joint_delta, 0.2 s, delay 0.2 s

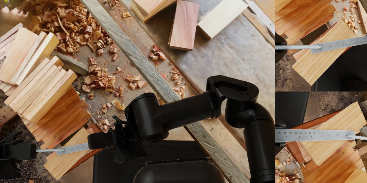R joints 126 -169 -89 -112 -66 65 -12, 203 156 -93, -4 48 -88, 100 8 0, 24. L joints -45 111 -88 -120 12 -8 -49, 199 419 -45, -2 -35 -94, -100 9 -1, 8. Camera 169 54 991, 19 -2 -98, -11 -99 0

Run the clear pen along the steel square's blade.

R501500499499502502500476 L500530499510501467489492
